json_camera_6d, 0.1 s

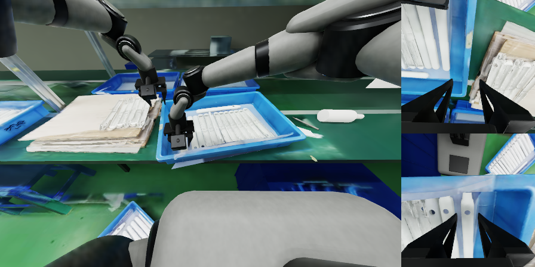R -71 45 445, 5 80 60, -99 12 -8, 42. L -181 -129 472, 0 68 73, -97 17 -16, 54. Base. Camera 396, -1 -70 -71
{"right": {"position": [-0.071, 0.045, 0.445], "rotation": [0.138, 0.593, -0.793, -0.989, 0.122, -0.081], "gripper": 0.042}, "left": {"position": [-0.181, -0.129, 0.472], "rotation": [0.231, 0.713, -0.663, -0.973, 0.170, -0.156], "gripper": 0.054}, "base": [0.000, 0.000, 0.000]}

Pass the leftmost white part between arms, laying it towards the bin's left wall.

{"right": {"position": [-0.072, 0.046, 0.445], "rotation": [0.138, 0.592, -0.794, -0.990, 0.114, -0.087], "gripper": 0.042}, "left": {"position": [-0.181, -0.129, 0.472], "rotation": [0.231, 0.712, -0.663, -0.973, 0.170, -0.156], "gripper": 0.053}, "base": [0.000, 0.000, 0.000]}
